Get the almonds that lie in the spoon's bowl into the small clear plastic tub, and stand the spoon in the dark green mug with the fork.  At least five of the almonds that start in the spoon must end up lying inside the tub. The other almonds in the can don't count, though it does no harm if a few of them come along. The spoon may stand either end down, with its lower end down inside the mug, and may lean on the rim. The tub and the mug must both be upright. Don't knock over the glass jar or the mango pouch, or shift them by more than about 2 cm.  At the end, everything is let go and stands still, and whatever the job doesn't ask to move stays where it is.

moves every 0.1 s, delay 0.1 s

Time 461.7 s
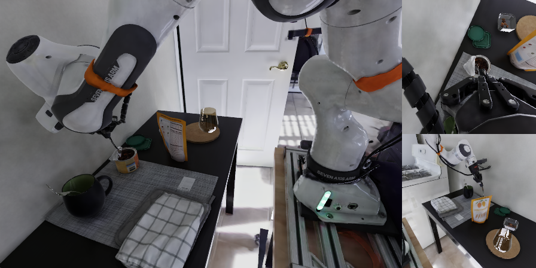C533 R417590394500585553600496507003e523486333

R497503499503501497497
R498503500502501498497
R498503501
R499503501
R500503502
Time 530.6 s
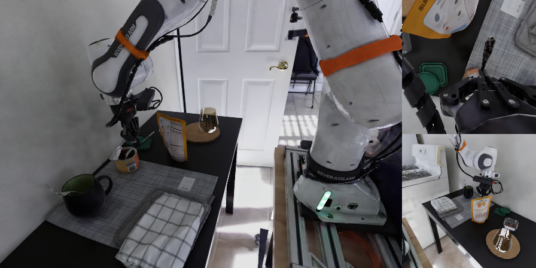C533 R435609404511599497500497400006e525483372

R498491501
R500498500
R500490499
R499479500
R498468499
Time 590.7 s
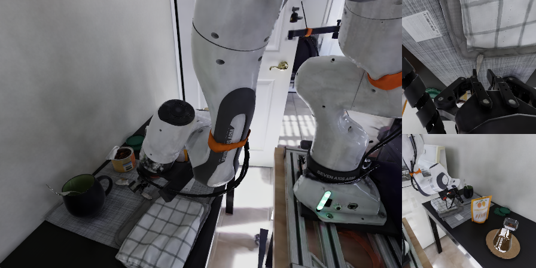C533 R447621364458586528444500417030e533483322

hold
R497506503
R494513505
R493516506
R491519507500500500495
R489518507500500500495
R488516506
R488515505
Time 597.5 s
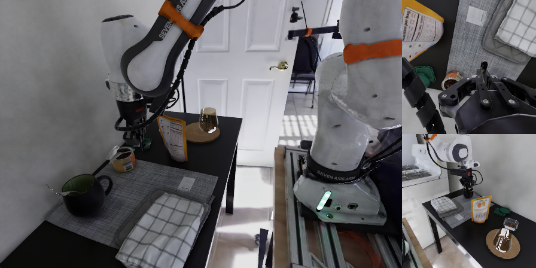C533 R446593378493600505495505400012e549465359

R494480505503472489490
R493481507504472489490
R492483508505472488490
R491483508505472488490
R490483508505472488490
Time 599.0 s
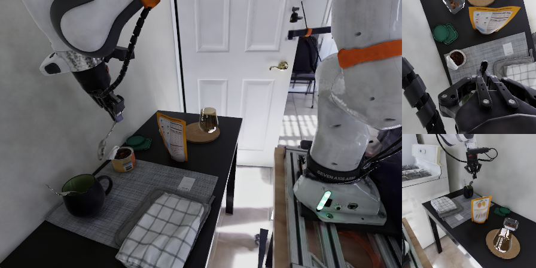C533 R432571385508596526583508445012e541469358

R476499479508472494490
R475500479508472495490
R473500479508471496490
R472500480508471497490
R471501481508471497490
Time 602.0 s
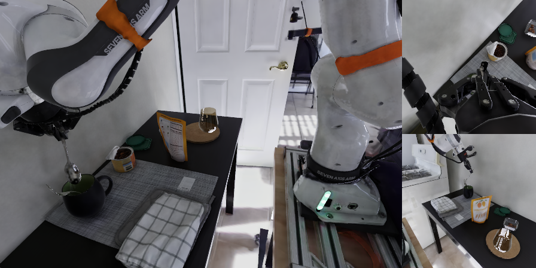C533 R404570363477586545591503542012e531476351

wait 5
R500508500
R500516500500499499490
R501525501
R501530502
R501534503
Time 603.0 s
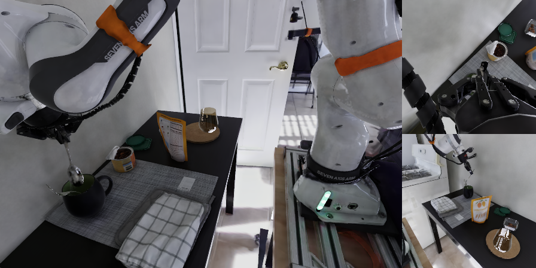C533 R404574364478586546591501542012e529477351

R503536503
R504537503498501502490
R505536502498501503490
R505526501498502503490
R505523500498502503490
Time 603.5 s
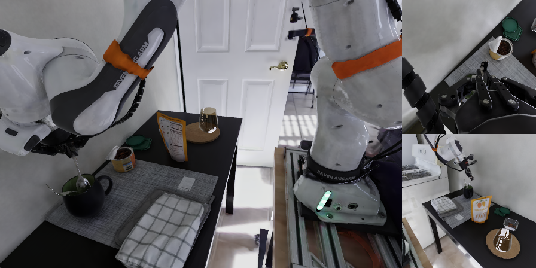C533 R404587365478586546590500543012e525480351

R505519499498502503490
R505518499498501503490
R505514499498501503490
R505513499498501502490
R505511499499502502490
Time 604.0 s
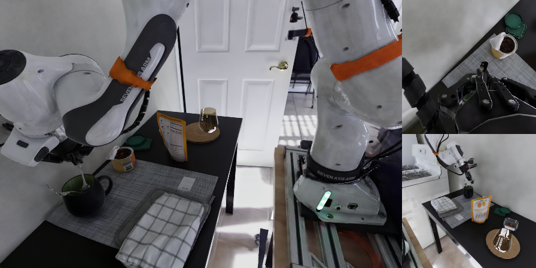C533 R404594366478586545590500544012e523482351

R505511499499502503490
R504512499498502503490
R504512499498501503490
R505512499498501503490
R505509499498501502490
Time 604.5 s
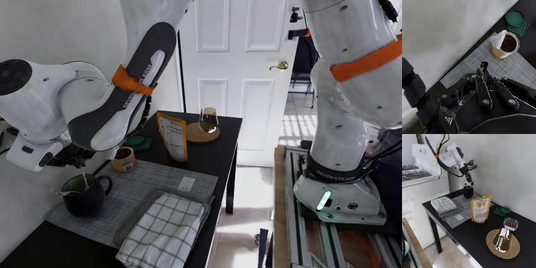C533 R405598367478586546590500543012e522484351

R505506498498502502490
R504504498498502502490
R504502497498502503490
R504502497498502503490
R504502497498502503490
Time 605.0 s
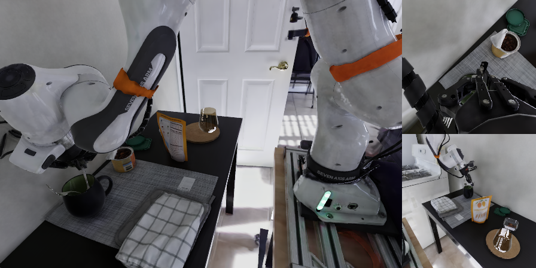C533 R405599367478586545590500543012e521484351

R504502498
R504500500
R503498500
R503497500
R502496500
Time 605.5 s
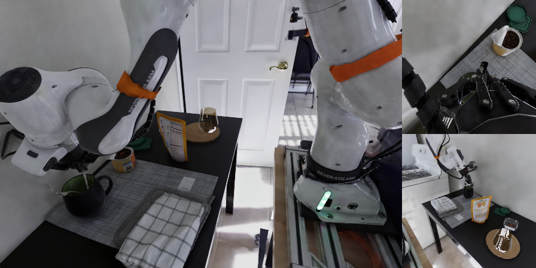C533 R405601366477587544591503542012e521484351

R502496500
R502497500
R501498500
hold
hold
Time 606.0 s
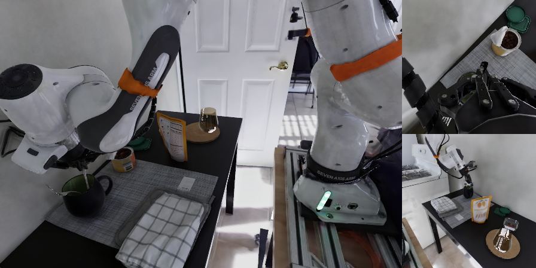C533 R406599366477587544591503542012e522483351

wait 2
R500502500
R500504501
R500505501
R500506501
R499506501
R498505501
R497505501
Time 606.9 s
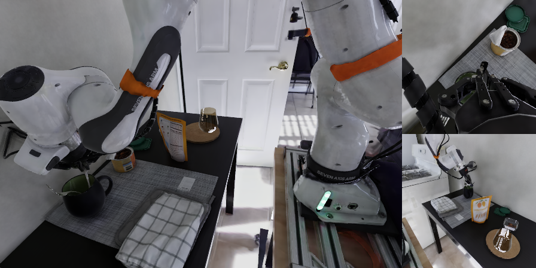C533 R407600366477587545591502542012e522483351

R497506501
R497506501
R497505500
R496505500
R496505500
R496505500
R497504500
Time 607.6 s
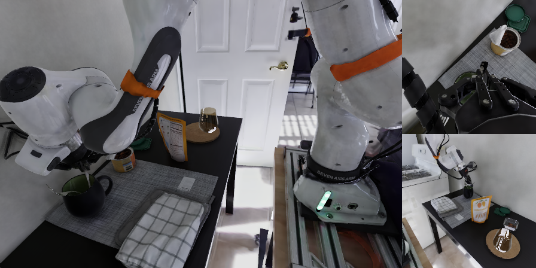C533 R407601366477587544591503542012e522483352

R497503500
R497502500
R498501500
R498501500
hold
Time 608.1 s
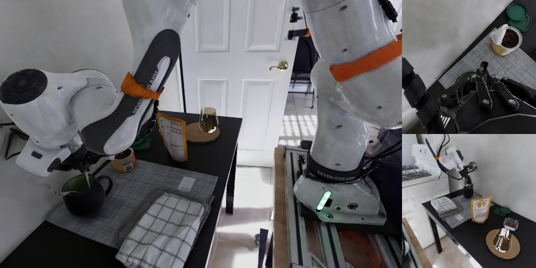C533 R407602366477587544591503542012e522484352

hold
hold
hold
hold
R500499500500500499514
hold
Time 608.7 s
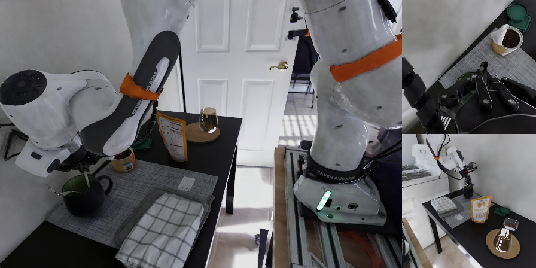C533 R406602366477587544591503542012e521484351

hold
R501499501500500499496
R501499500500500499489
R501500500500499499491
hold
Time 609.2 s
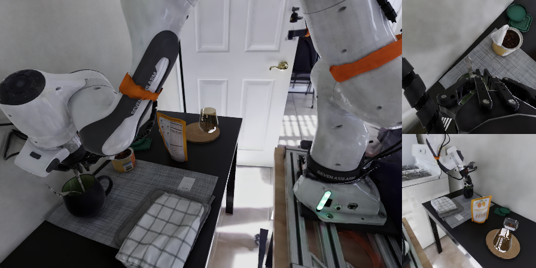C533 R406602367477586545591503542015e521484351

hold
hold
hold
hold
hold
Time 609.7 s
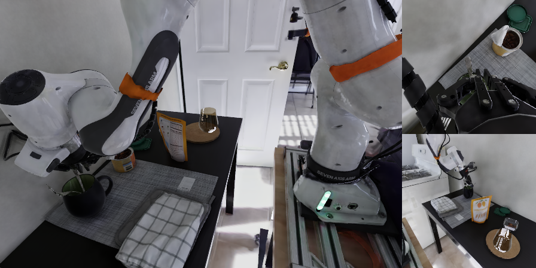C533 R406602367477586545590502542015e521484351

hold
R501500499500501500505
R501500499500501500505
hold
hold
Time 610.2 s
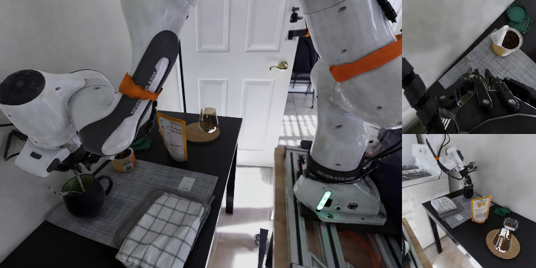C533 R406602367477586545590502543020e521484351

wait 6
R500500500500500501506
R500500500500500501506
R500500500500500501505
hold
hold
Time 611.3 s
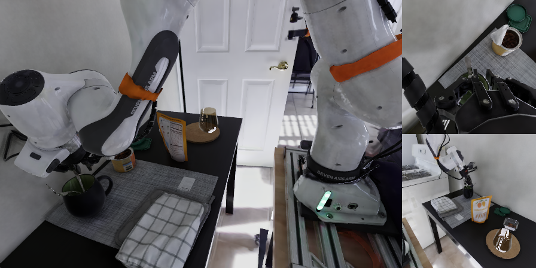C533 R406602366477587545591502542026e521484351

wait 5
R500498500
R501496500
R502491498
R503486496
R505478494
R507470492
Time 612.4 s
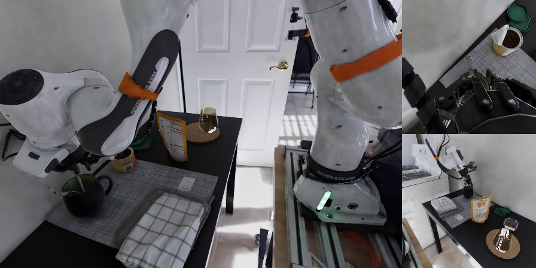C533 R406601366476586544590503542026e522483351

R511460492
R515453492
R521445491499501497500
R526441491499500496500
R536442488499499496500
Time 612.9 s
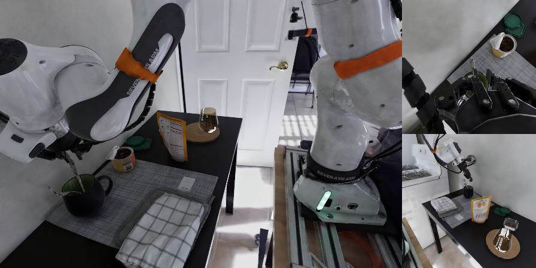C533 R405586363474585545591506542026e528478350

R545444485499499496500
R555452480499499495500
R562459476499499495500
R559470477499498495500
R552480481498498496500
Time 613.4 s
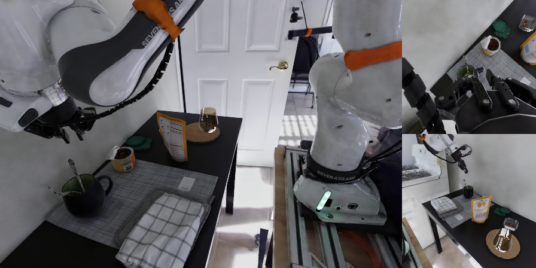C533 R417568356475585546591505541026e542469350

R544488486498499497500
R536492491499500497500
R530494493499501497500
R522495494499501497500
R519496494499501498500
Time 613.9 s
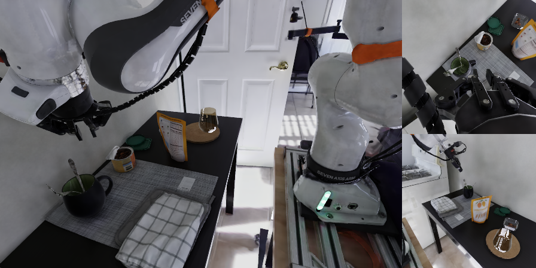C533 R428563352475585545590504543026e552464350

R518496494
R519496494
R519495493
R519494493
R518494494
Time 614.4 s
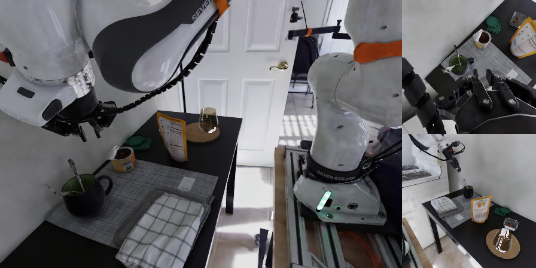C533 R431563350475586545590504543026e555463350

R515495496499501498500
R513496497499501498500
R511496498498502498500
R510497498498502498500
R510496498499501498500
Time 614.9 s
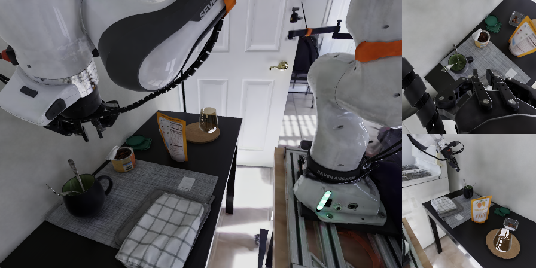C533 R433563349475586545590504543026e556463351

R508496499
R506497499
R503499500
hold
hold
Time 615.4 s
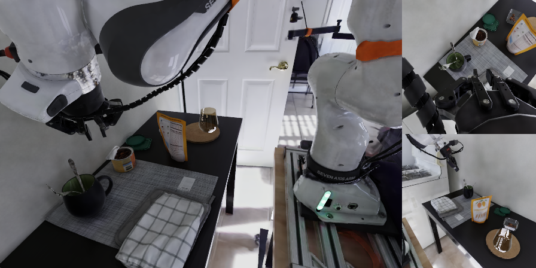C533 R435562349476586545591503542026e558462351

hold
hold
R498500501
hold
hold
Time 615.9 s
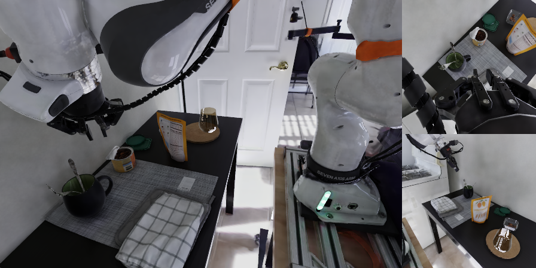C533 R436562349477586545591503542026e558462351

hold
hold
R498500499
hold
hold
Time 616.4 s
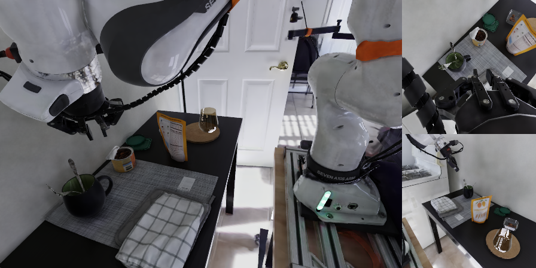C533 R436562349477586545590502543026e558462351

hold
hold
hold
hold
hold
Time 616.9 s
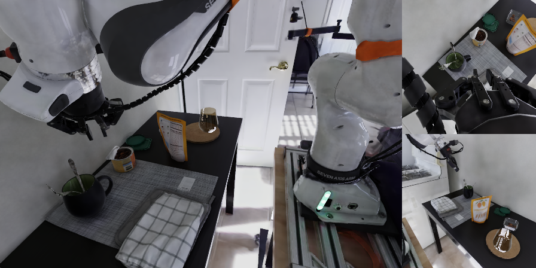C533 R436562349477586545590503543026e558462351

hold
hold
hold
hold
hold
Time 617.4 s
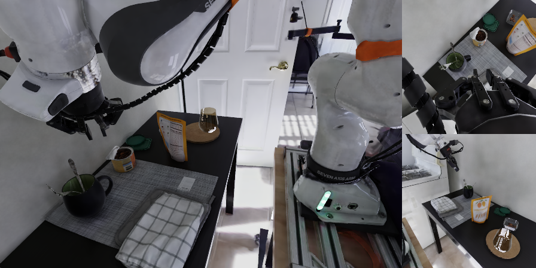C533 R435561349476586545590503542026e558462351

done
